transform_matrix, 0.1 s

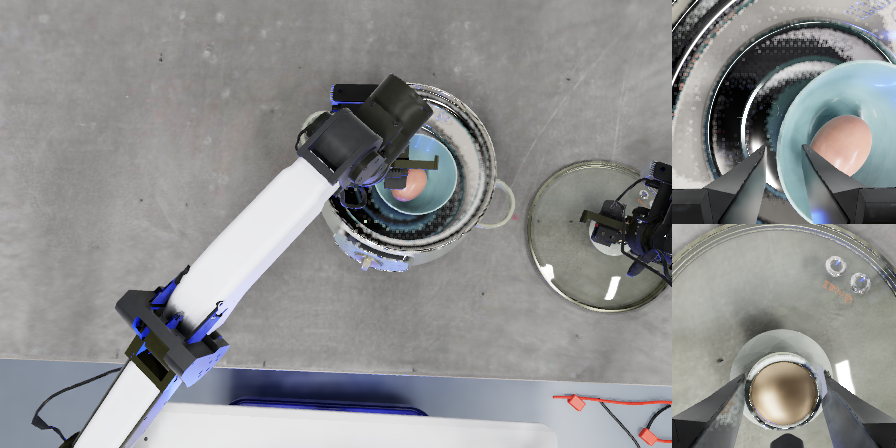R 360 -414 53, 27 -9 -96, -29 -96 0, 44. L 417 -50 114, 23 -18 -96, -5 -98 17, 22. Camera 197 -1 826, 19 0 -98, 5 -100 1
right matrix: 0.916 -0.295 0.271 0.360 -0.282 -0.956 -0.086 -0.414 0.284 0.003 -0.959 0.053; gripper: 0.044
left matrix: 0.973 -0.047 0.226 0.417 -0.006 -0.984 -0.178 -0.050 0.231 0.172 -0.958 0.114; gripper: 0.022

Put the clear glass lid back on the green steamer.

right gripper: 0.000
left matrix: 0.970 -0.049 0.238 0.411 -0.003 -0.982 -0.190 -0.045 0.243 0.183 -0.953 0.141
